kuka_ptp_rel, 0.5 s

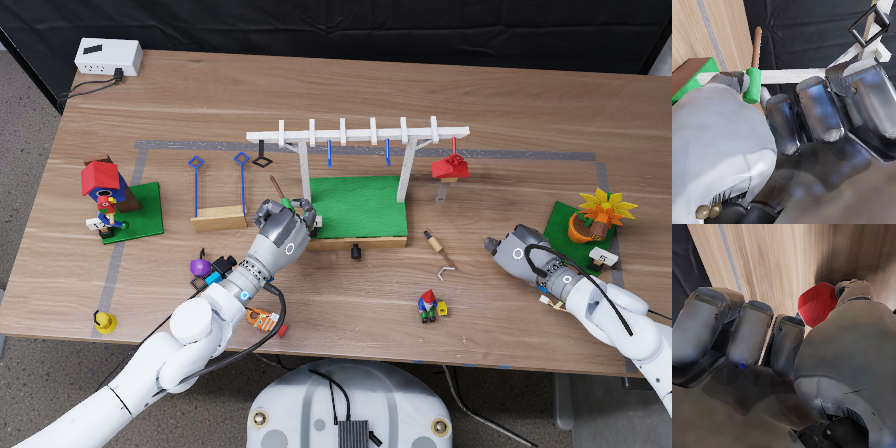R joints -66 -64 -14 -99 -83 20 -10, 512 -300 24, 49 -20 -85, -71 -65 -26, 40, tips -49 -141 236, -47 -191 237, -20 -146 137, 1 -146 132, 19 -154 122. L joints 66 56 31 -121 121 13 -3, 523 140 161, 88 21 -43, 43 -75 50, 12, tips -30 159 229, -31 180 231, -8 146 136, 12 148 130, 31 153 121. Camera 26 25 1133, 43 2 -90, 5 -100 0

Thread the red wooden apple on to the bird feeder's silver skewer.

R: PTP_REL {A1 -2.14, A2 -3.01, A3 4.34, A4 -4.18, A5 6.24, A6 1.40, A7 3.29}
R: GRIP(0.0)
L: GRIP(0.0)
